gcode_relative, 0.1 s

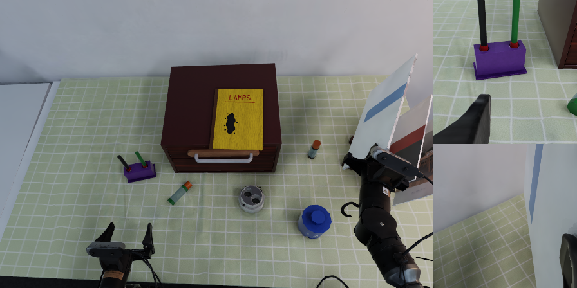R 349 -317 291, 90 -30 -31, -37 -90 -22, 5. L 168 300 146, 95 3 -30, 3 -100 0, 100. Camera 3 -11 945, 47 10 -88, 7 -99 -8

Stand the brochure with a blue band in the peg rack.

T1 G91 G1 X-0.4 Y-4.7 Z-2.6 A-1.4 B0.8 C-0.2 S0.0
